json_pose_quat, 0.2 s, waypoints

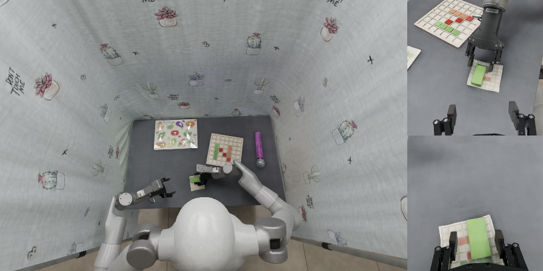R 300 50 54, -4 76 -65, 100 -2 -9, 49. L 245 193 168, 33 -74 -58, -91 -41 0, 71. Camera 80 5 1294, 37 -1 -93, -4 -100 -1
{"right": {"position": [0.300, 0.050, 0.054], "rotation": [0.322, -0.661, -0.622, -0.271], "gripper": 0.049}, "left": {"position": [0.245, 0.193, 0.168], "rotation": [0.247, 0.747, -0.484, 0.383], "gripper": 0.071}}

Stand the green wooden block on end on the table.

{"right": {"position": [0.299, 0.052, 0.040], "rotation": [0.314, -0.620, -0.662, -0.282], "gripper": 0.052}, "left": {"rotation": [0.247, 0.747, -0.485, 0.383]}}
